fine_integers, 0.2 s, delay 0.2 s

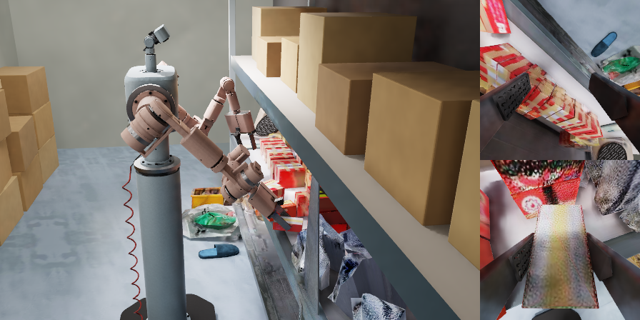R 496 -192 42, 69 -25 -68, -33 -94 1, 61. L 429 406 161, 29 -3 -96, -64 74 -21, 82. Camera 85 -1768 893, 13 93 -34, 99 -14 0
49577,-19237,4191,27151,-4597,11821,6089,42905,40585,16087,-10255,26873,-1916,8169

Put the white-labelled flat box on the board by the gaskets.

49811,-19296,2719,27177,-4779,11803,1936,42884,40605,16067,-10249,26879,-1929,8169
